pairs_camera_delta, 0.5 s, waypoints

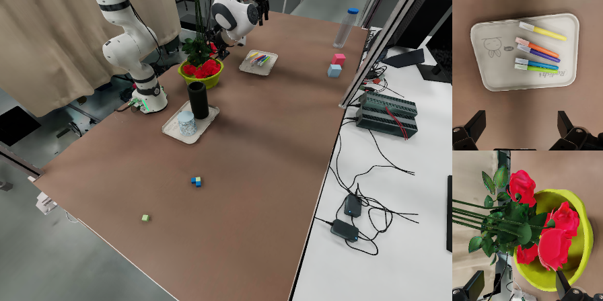R -83 -544 1018, -53 -6 85, 58 70 41, 89. L 239 -807 1188, 25 66 71, 48 -72 50, 88. Camera 765, -2 -58 -81

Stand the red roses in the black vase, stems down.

R: position x=+6 y=-48 z=+20 rotation rx=+38.1 ry=-8.3 rz=-26.8 grip=-1 | L: position x=+0 y=+1 z=+0 rotation rx=+0.1 ry=-0.3 rz=+0.6 grip=+1
